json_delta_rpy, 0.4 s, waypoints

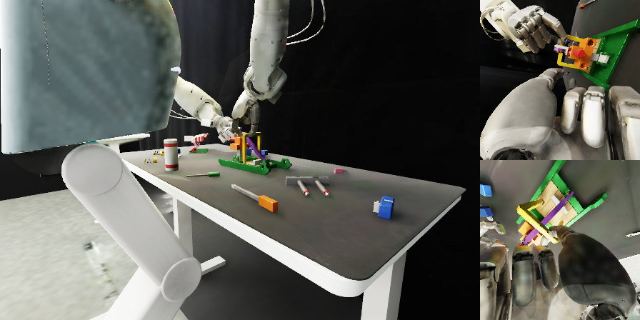R 447 -29 116, 34 7 -94, 10 -99 -4, 9, tips -33 -87 197, -29 -100 196, -18 -75 101, 2 -78 93, 20 -85 82. L 509 83 110, -40 -91 -10, 50 -13 -86, 19, tips -44 86 194, -43 113 194, -21 77 100, 0 79 94, 18 86 83. Camera -139 -683 200, 63 75 -19, 77 -64 0

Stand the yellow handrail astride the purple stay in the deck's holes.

{"right": {"position": {"x": -0.8, "y": 0.2, "z": -5.9}, "rotation": {"roll": 0.1, "pitch": 0.0, "yaw": 0.0}, "grip": 0.00, "thumb": {"thumb_x": -0.1, "thumb_y": 0.2, "thumb_z": 0.1}, "ring": {"ring_x": 0.1, "ring_y": 0.1, "ring_z": 0.1}}, "left": {"position": {"x": -0.1, "y": 0.1, "z": -0.2}, "rotation": {"roll": 0.1, "pitch": 0.0, "yaw": 0.0}, "grip": 0.23, "thumb": {"thumb_x": 0.5, "thumb_y": 0.8, "thumb_z": -0.4}, "index": {"index_x": 0.0, "index_y": -0.1, "index_z": 0.0}}}
